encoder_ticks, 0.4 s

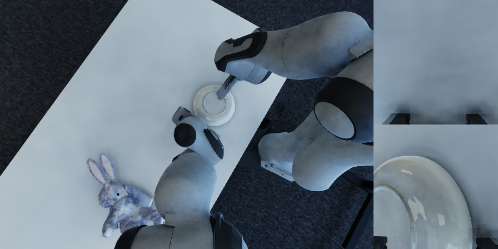R joints 16 7 -33 -158 55 137 -23, 321 -298 37, -1 53 -85, 1 -85 -53, 75. L joints -17 28 -34 -143 -31 181 -59, 321 -131 13, 0 -35 -94, 100 1 -1, 47. Camera 283 14 918, 8 -12 -99, -78 -63 1
2228,2125,1673,254,2677,3609,1792,75,1857,2361,1667,422,1692,4109,1376,47

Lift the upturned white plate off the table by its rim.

2234,2116,1680,249,2678,3612,1804,77,1848,2364,1673,428,1696,4108,1369,49
